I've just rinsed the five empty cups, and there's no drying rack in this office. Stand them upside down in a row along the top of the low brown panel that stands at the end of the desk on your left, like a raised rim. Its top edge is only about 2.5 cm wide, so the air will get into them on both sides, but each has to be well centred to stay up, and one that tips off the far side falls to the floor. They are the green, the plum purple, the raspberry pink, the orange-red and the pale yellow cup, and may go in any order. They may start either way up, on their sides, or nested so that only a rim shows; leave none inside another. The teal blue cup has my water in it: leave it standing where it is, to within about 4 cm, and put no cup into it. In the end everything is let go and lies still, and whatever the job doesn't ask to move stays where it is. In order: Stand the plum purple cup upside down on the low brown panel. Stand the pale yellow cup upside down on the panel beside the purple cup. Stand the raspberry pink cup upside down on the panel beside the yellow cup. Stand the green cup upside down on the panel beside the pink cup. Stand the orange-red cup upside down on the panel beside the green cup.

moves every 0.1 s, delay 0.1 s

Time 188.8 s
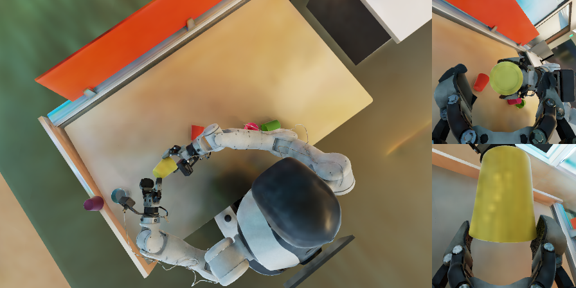C582 R448788264415525454447457574084e579790289 L438772252500505600566425503091e503796155

hold
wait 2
L504504507500501499500
L509508513500502498500
L513510518501503498500
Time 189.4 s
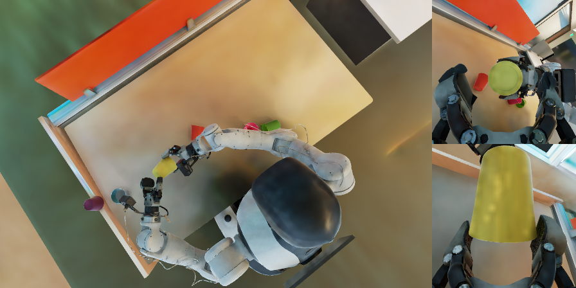C582 R447788264415525454447457573084e579789289 L439773254501505600566425503091e503796156

L513510520501503498500
Re502495508 L512508518501502498500
Re502495510 L511507515500502498500
R501501502 L506504508500501499460
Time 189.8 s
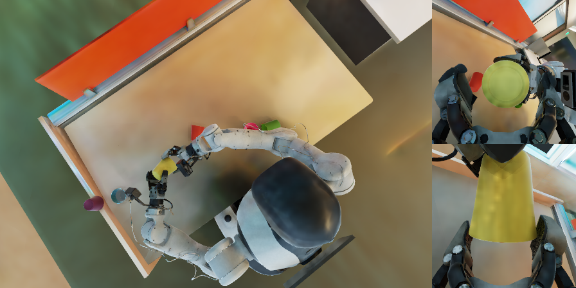C582 R447787263415525453447458573084e579789290 L444777261504505600564423501091e504798158

L502501504501501499460
L500500501501500500460
L501499501500500500460
R500501500500500500518 L501499501500500500460
